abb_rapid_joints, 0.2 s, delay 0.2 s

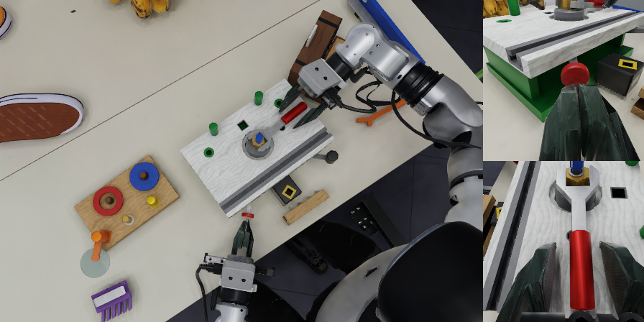R joints -61 -51 39 32 34 3 84, 316 -100 92, -5 83 -55, 100 5 -1, 35. L joints 23 43 -15 -27 -26 -13 -20, 210 78 56, 70 -71 -10, -71 -70 1, 0. Camera 164 128 771, 20 -15 -97, -59 -81 1
T_ROB_R: MoveAbsJ [-60.6,-51.4,39.3,31.8,33.8,3.2,84.3], vmax, fine, tool0;
T_ROB_R: g_MoveTo 35.0;
T_ROB_L: MoveAbsJ [22.9,42.8,-15.2,-26.8,-25.8,-12.8,-20.4], vmax, fine, tool0;
T_ROB_L: g_MoveTo 0.0;

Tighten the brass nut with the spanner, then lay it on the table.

T_ROB_R: MoveAbsJ [-60.8,-51.7,39.2,31.8,34.4,3.2,84.0], vmax, fine, tool0;
T_ROB_R: g_MoveTo 36.0;
